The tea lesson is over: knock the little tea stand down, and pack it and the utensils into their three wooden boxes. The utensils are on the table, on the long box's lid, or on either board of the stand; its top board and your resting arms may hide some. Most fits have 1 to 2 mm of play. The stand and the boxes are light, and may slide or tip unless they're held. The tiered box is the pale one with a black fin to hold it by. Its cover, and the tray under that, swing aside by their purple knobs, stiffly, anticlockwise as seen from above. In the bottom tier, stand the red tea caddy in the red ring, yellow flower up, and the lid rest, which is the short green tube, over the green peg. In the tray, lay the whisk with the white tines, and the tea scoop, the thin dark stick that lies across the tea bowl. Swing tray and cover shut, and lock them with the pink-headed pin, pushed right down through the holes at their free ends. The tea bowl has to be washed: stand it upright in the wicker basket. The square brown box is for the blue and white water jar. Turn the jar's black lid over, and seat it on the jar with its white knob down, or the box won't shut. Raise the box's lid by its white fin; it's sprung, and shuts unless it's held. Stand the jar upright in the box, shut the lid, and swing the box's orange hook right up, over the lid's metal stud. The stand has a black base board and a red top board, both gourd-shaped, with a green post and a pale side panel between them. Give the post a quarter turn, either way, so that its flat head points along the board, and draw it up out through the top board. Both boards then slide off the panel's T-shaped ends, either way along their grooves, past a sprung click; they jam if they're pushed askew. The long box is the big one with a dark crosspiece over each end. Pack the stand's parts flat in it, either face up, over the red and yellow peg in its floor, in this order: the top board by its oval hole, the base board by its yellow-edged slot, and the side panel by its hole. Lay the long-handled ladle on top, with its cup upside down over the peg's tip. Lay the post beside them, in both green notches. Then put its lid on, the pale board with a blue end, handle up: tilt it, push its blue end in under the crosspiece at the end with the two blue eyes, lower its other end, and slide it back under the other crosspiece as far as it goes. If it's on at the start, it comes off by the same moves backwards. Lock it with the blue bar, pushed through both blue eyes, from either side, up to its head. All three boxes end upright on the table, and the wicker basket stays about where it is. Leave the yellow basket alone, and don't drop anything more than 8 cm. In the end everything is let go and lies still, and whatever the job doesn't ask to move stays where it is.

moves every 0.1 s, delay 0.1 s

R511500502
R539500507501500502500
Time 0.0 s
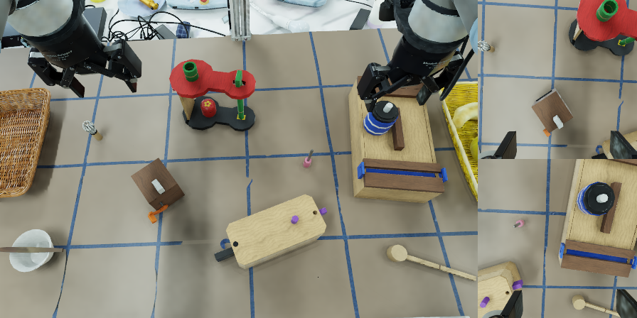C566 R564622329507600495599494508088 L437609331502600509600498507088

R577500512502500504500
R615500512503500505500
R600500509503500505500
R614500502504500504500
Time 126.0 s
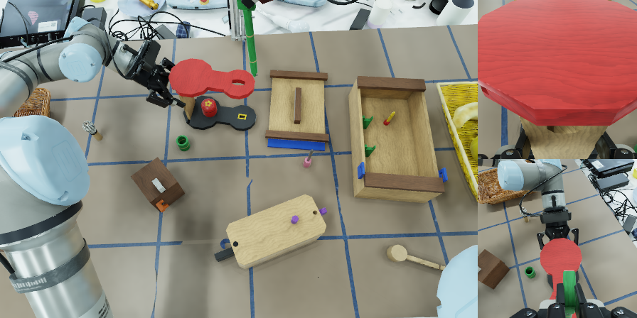C566 R499598376439578513530508595012 L454684383575564485480500402064

R518481498494506496490
R509490499497503498490
R504495500
R502497500
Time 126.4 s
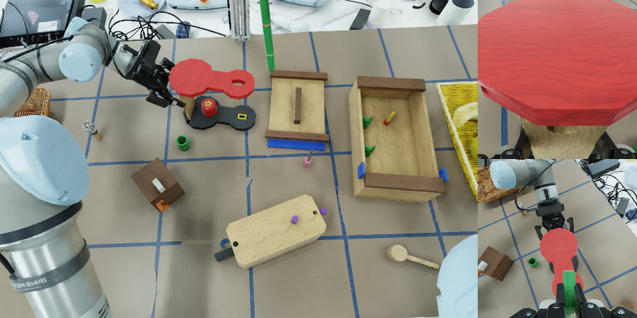C566 R505592375443582512537512592012 L454684383575564485480500402064

R501498500
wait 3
R504504502498502499490
R514518508493507497490
R530539515485514493490
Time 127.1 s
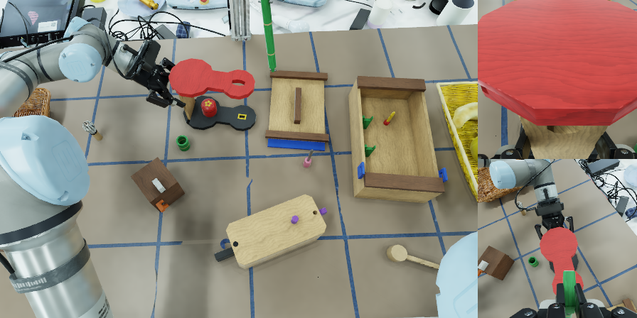C566 R506592375444582512538513592012 L454684383575564485480500402064

R550563522476522489490
R570586526467530485490
R589605526460537480490
R573586519467530483490
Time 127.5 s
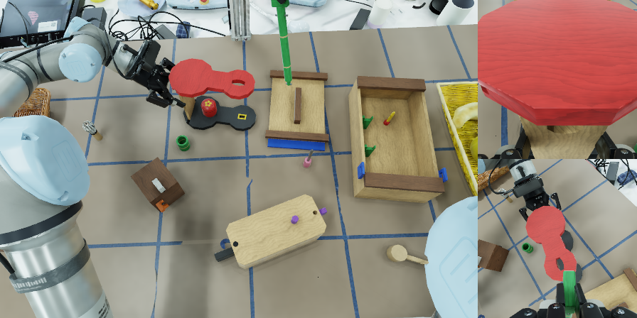C566 R516605380452588505554525581012 L454684383575564485480500402064

R584594514464533480490
R593599507462536477490
R576579503469529481490
R587585497466532477490
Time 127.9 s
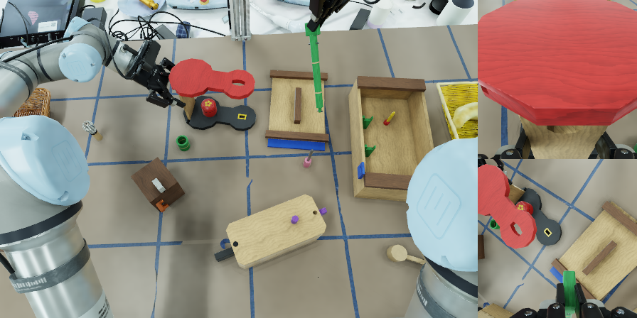C566 R536628385467594488578534552012 L454684383575564485480500402064

R593587490465533474490
R575569490472526479490
R580570485471526476490
R580567481471525476490
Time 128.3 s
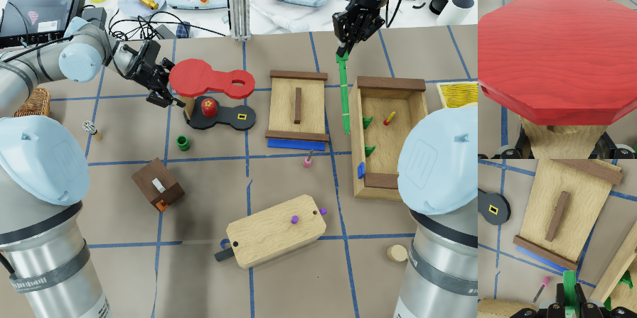C566 R557648383480593469594527521012 L454684383575564485480500402064

R579564479472524475490
R572556479474521477490
R556542482480516482490
R537528488487510488490
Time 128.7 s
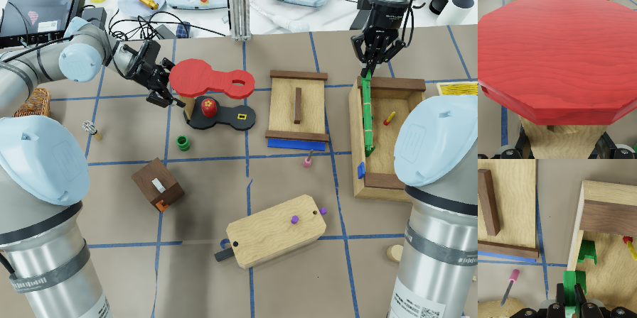C566 R575663379490587451599510497012 L454684383575564485480500402064

R521516493493506493490
R511508496496503496490
R505504498498501498490
R502502499
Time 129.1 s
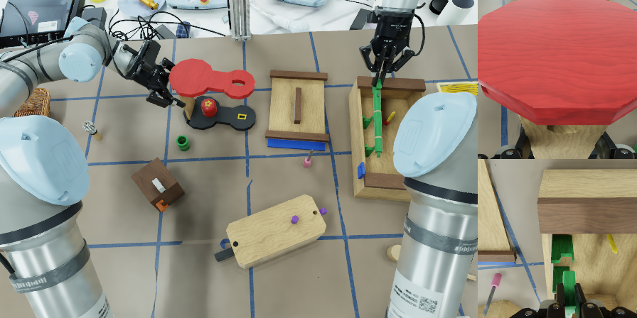C566 R582668377494583445600501490012 L454684383575564485480500402064

hold
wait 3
R500504500
R500508500
R499512500500501501490
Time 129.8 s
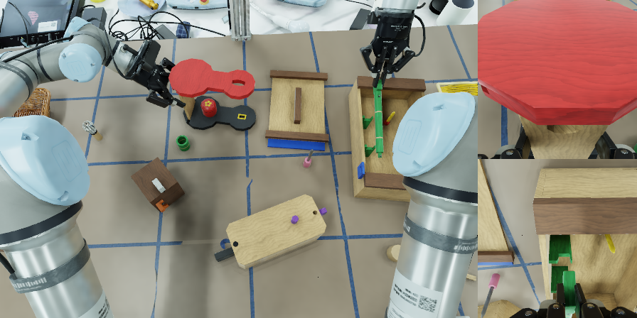C566 R583669377494583444600500490012 L454684383575564485480500402064

R499514499
R499516499
R500516499
R500516499
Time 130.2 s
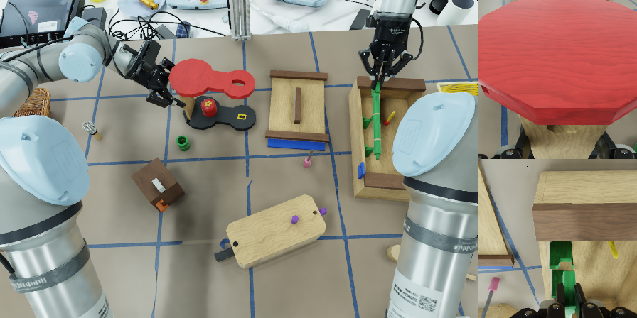C566 R583672377493583444599501490012 L454684383575564485480500402064

R500515499
R500514500
R500513500
R500512500
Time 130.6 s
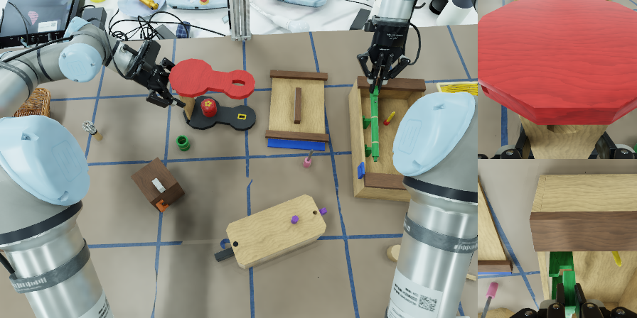C566 R583675376493583444599501489012 L454684383575564485480500402064

R500511500
R500510500
R500509500
R500508499
